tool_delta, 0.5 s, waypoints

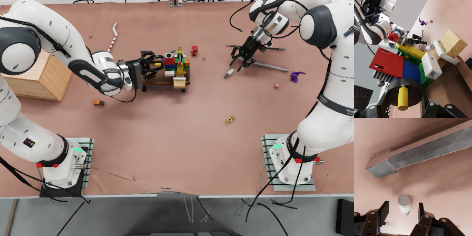R 319 996 703, -51 71 -49, 71 2 -71, 51. L -79 867 640, 89 22 41, 2 86 -50, 56. Camera 1027, 0 93 37, 100 0 0

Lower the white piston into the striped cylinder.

R497499516500500500501 L500500500500500500460
